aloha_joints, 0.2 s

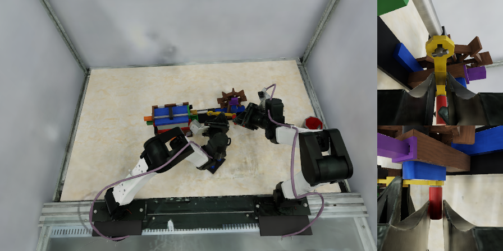R joints 6 86 33 19 -26 32, 352 -177 76, 69 51 -51, 7 -75 -66, 16. L joints -63 137 70 65 -66 -74, 370 -107 87, 100 5 -1, 2 -30 95, 13. Camera -194 7 963, 51 2 -86, -2 -100 -4
[-1.106, 2.389, 1.218, 1.143, -1.152, -1.284, 0.14, 0.109, 1.507, 0.568, 0.328, -0.448, 0.556, 0.18]

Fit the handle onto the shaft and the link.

[-1.105, 2.382, 1.206, 1.145, -1.137, -1.283, 0.00, 0.116, 1.504, 0.562, 0.347, -0.424, 0.560, 0.02]
